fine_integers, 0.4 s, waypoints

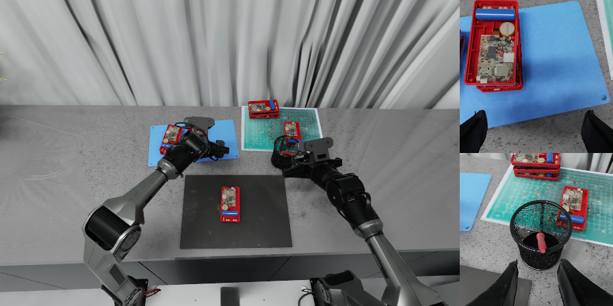R 329 -212 160, 78 18 -59, 23 -97 1, 31. L 412 82 103, 62 -7 -78, -9 -100 1, 80. Camera -95 18 821, 56 -2 -83, -1 -100 2
32870,-21174,16042,-27027,-3256,-13666,3087,41204,8154,10280,29192,-1272,10270,7962

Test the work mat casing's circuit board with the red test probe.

32873,-21172,16036,-27013,-3264,-13677,2965,49898,12671,12924,28842,-1886,10499,8032
